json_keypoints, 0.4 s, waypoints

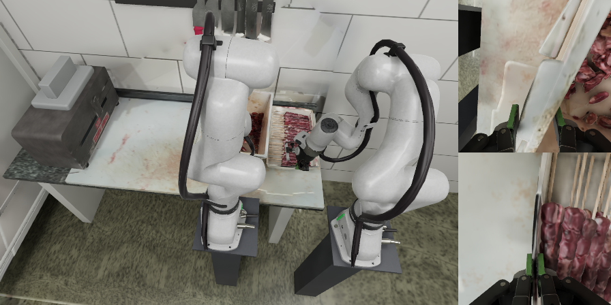R 324 -70 51, 5 15 -99, 99 15 8, 9. L 286 240 152, -9 -9 -99, 96 27 -12, 46. Camera -441 196 1189, 58 6 -81, 11 -99 1
{"right": {"points": [317.5, -88.0, 169.1, 309.8, -72.2, 49.5, 337.9, -67.9, 51.7]}, "left": {"points": [297.6, 250.7, 271.4, 317.5, 248.7, 148.6, 254.9, 231.0, 156.2]}}

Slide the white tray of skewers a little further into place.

{"right": {"points": [326.6, -71.7, 151.9, 323.5, -55.7, 32.6, 343.3, -53.4, 34.1]}, "left": {"points": [337.4, 231.9, 249.8, 330.8, 222.2, 130.0, 312.3, 215.2, 133.3]}}
